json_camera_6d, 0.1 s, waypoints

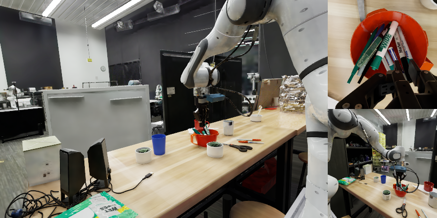R 222 90 952, 7 99 13, -72 14 -68, 19. Camera 351, -5 -99 -13
{"arm": {"position": [0.222, 0.090, 0.952], "rotation": [0.687, 0.053, -0.725, -0.724, 0.139, -0.676], "gripper": 0.019}}

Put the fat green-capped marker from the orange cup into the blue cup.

{"arm": {"position": [0.223, 0.088, 0.963], "rotation": [0.573, -0.035, -0.819, -0.803, 0.175, -0.569], "gripper": 0.020}}
